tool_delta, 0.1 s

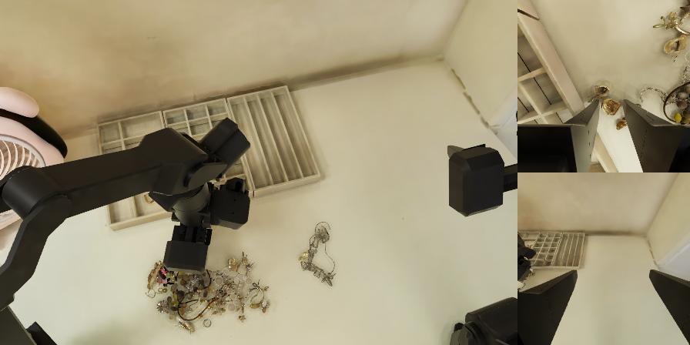R 264 432 272, -21 64 74, 96 0 27, 86. L -101 708 283, -1 100 5, -11 5 -99, 28. Camera 721, 0 88 48, 100 0 0

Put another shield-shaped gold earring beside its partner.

R500500500 L499500501500499497499
